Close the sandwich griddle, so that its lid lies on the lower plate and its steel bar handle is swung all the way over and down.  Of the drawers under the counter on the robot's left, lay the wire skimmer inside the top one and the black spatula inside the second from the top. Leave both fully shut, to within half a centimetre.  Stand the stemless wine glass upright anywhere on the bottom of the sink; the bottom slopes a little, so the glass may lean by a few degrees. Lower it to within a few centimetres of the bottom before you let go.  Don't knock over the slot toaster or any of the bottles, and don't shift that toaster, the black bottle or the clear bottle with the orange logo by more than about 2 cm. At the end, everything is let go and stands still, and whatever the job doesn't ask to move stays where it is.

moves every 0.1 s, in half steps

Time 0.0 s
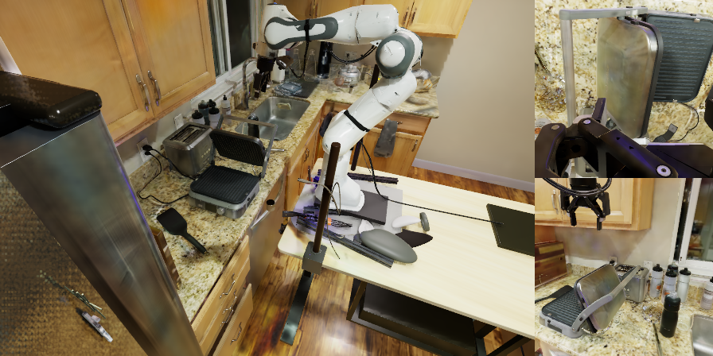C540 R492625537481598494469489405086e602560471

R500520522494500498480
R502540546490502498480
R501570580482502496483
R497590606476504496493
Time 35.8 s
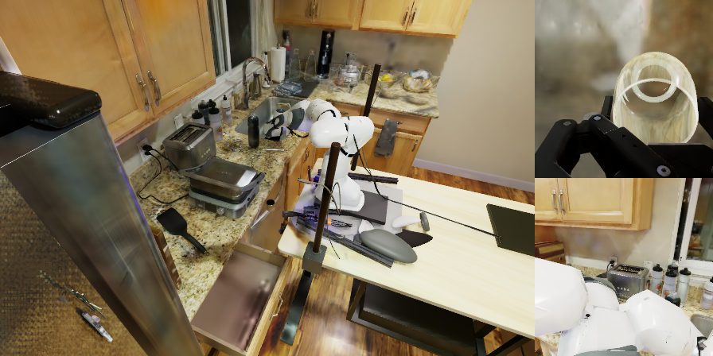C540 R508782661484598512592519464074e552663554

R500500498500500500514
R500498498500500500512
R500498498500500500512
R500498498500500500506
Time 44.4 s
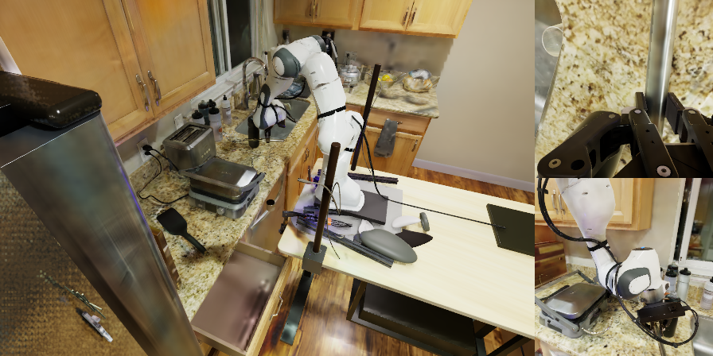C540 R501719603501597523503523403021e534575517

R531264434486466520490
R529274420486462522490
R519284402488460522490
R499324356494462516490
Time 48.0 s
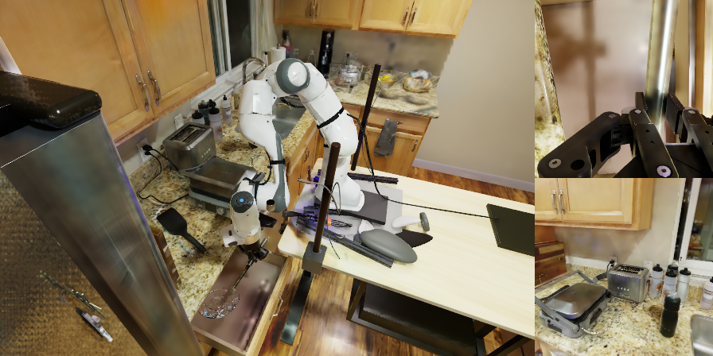C540 R487732400507599510588499452021e511583472

R490538502504500508490
R490514506506500510490
R488502508506500510490
R490498510508500510490
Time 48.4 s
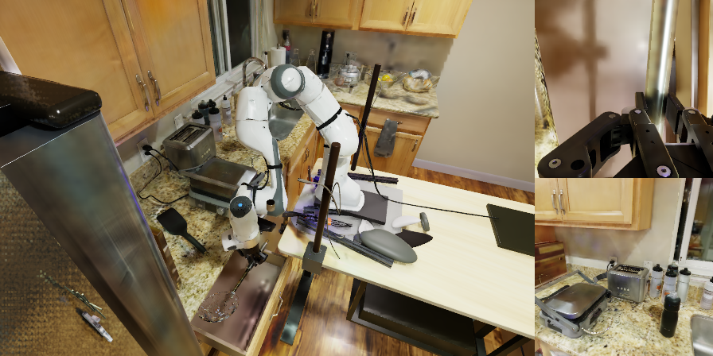C540 R487735399507599509588498452021e508586471

R492500512508500510490
R496498512508500508490
R496496512506498506490
R496492510504498506490
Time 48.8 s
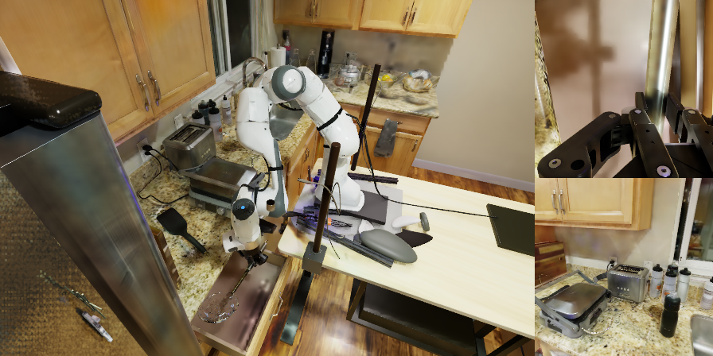C540 R486736400504599511588502452021e508586469

R496492510
R500494510
R506498510
R508502508
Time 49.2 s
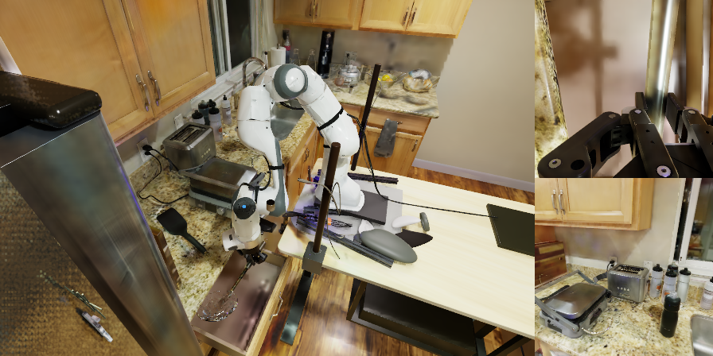C540 R485735401502599512588504452021e509585469

R506502504
R504502502
hold
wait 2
R500530498500502498490
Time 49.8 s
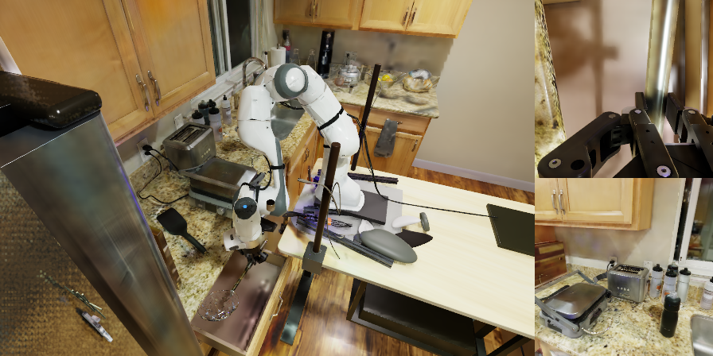C540 R486735401502599513588504453021e509585468

R500558498500504498490
R500594496498506498490
R502624486496506496490
R502642480496508496490
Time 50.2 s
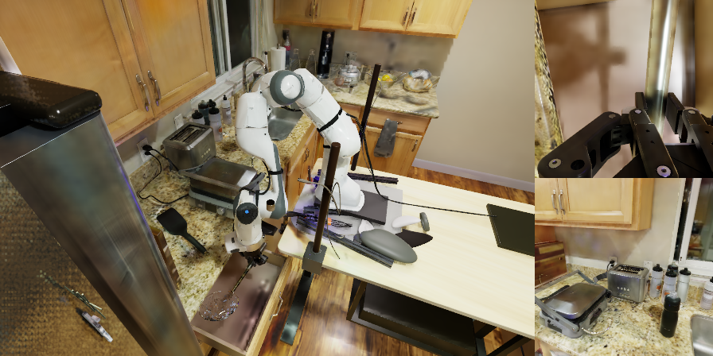C540 R486744404501599514587506451021e506590466

R502650476496508496490
R502648476496518496490
R502642476496526496490
R500622478496534496490
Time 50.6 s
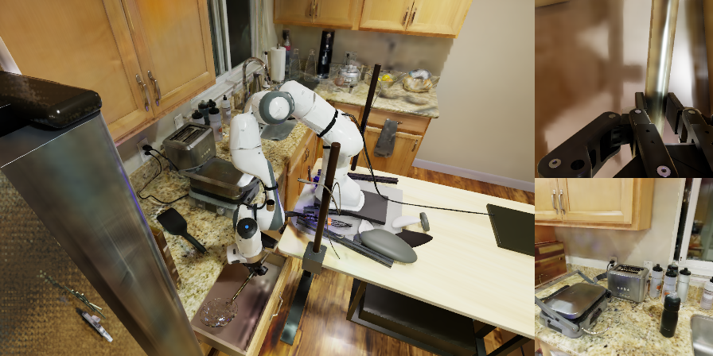C540 R487762404504599514582505443021e500603461

R500606482496538498490e476592462
R500588484496536498490e482574468
R500574486496532500490
R502560484498526498490
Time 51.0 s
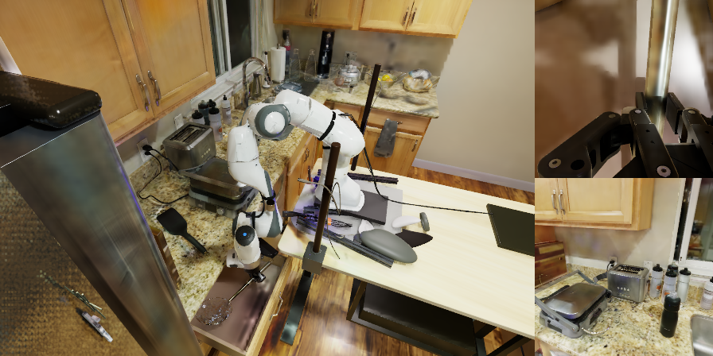C540 R486772404505599512571505430021e497612458

R504550484498520498490
R506544484498516498490
R508540486498516496490
R508540488498514496490
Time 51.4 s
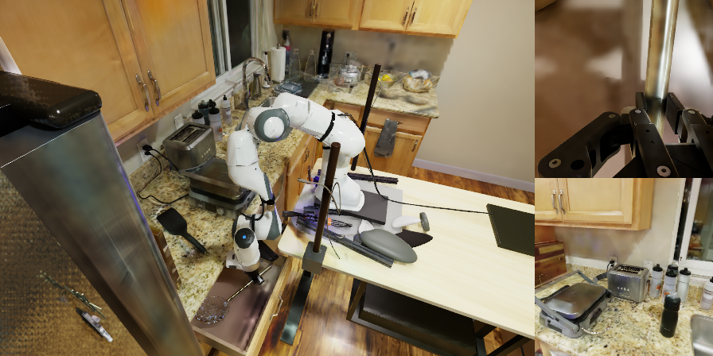C540 R486775404506599512566505425021e497614457

R508540490498514496490
R508536490498510496490
R510532488498508496490
R510528488498504496490
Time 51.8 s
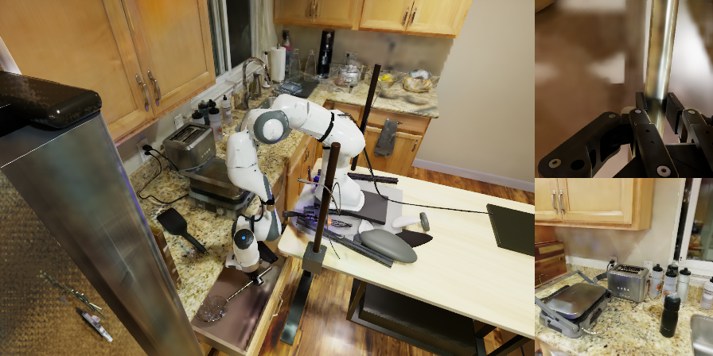C540 R486777404506599511563505423021e496616457

R510524486
R510524488
R510524488
R510522490
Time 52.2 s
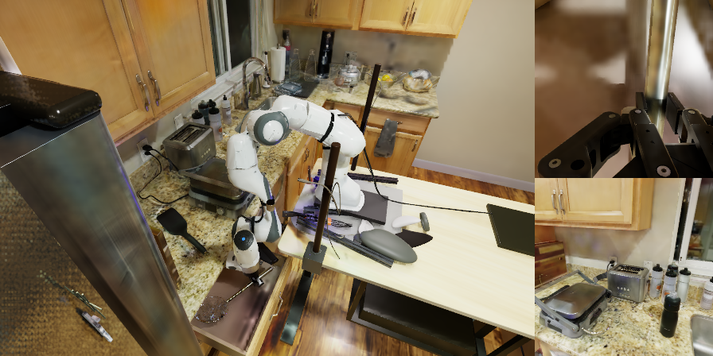C540 R486778403507599511562504422021e496617456

R506516494
R502510496
hold
hold
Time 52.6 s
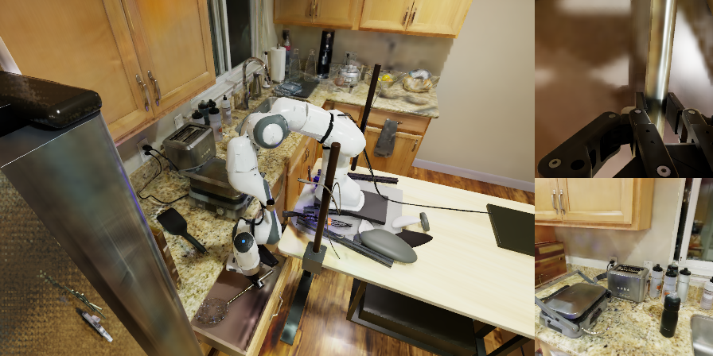C540 R487780402508599510562503421021e496619455

hold
R502498504
R502498504
hold
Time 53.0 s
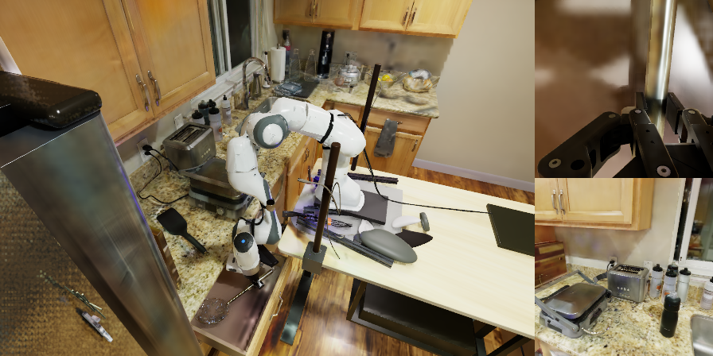C540 R487780402508599510562503422021e496619455

hold
hold
hold
hold
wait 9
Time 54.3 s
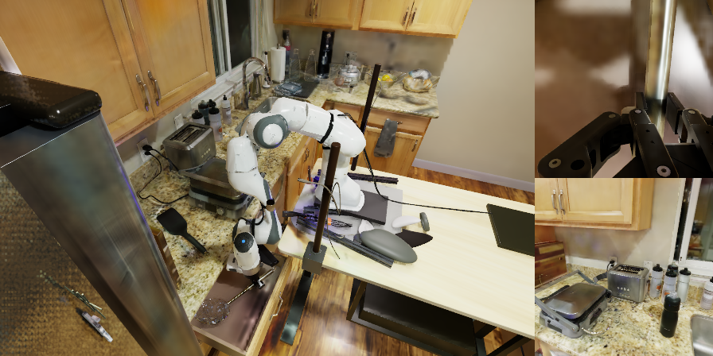C540 R487780403508599511563503422021e496619455

R498496500500502500540
R498496500500502500540
R498494500500502500540
R498494500500500500540
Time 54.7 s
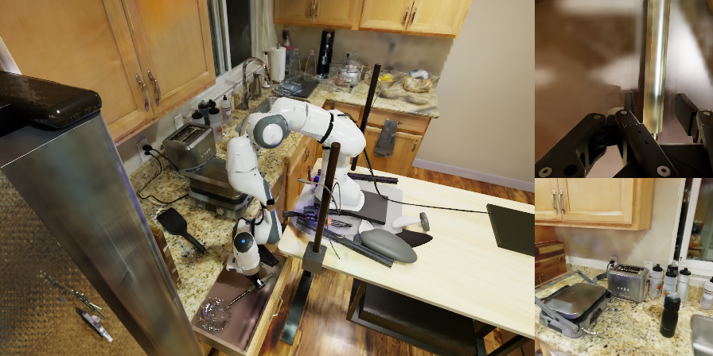C540 R487780403508599511562503422045e496619455

R500466498498496502540
R504438498498490502537
R508392496496484504527
R510356496496478506518
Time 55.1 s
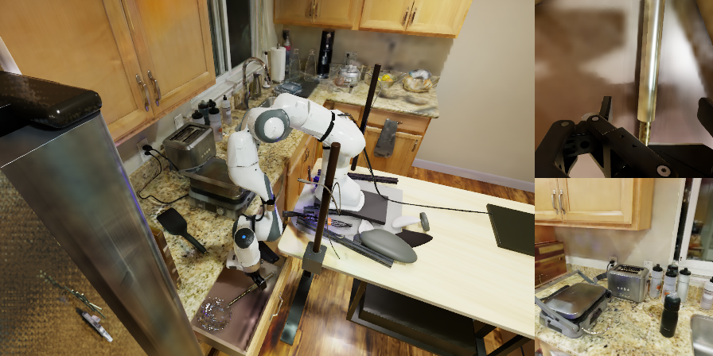C540 R487775402507599509564502423076e497615456

R518334490496472508509
R526322486496468508500
R550362450498468508500
R571406419500468508500
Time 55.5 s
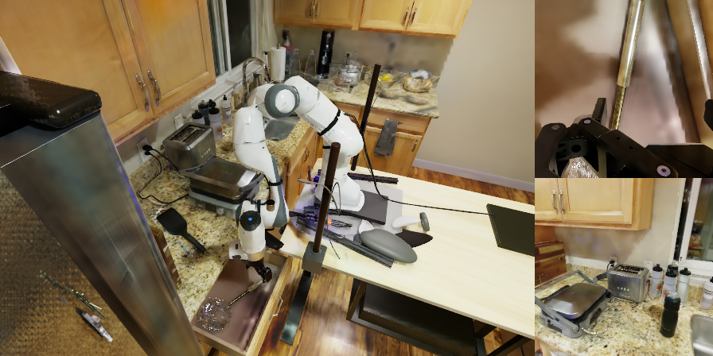C540 R491750395503600504575501434085e504596460

R587450387502468508500e547468426
R593478365500468508500e539498406
R591490353500470508500
R581492345500472510500
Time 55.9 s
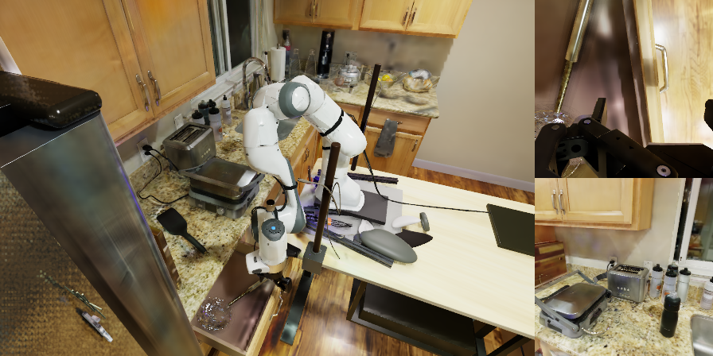C540 R507745377500600502586501448085e510592450

R573496339498474510500
R572504335496476510500
R555558366498482506500
R537612398498490504500
